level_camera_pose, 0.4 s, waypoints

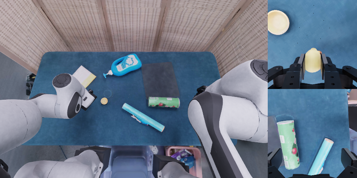R 273 560 129, -1 100 -1, -15 -1 -99, 85. L -286 778 219, -3 100 2, -57 0 -82, 21. Camera 875, 0 93 37, 100 0 0
R568640282499600499485499401085 L428695305497600502443500418021

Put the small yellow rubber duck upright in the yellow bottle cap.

L447699313499600497444497417000
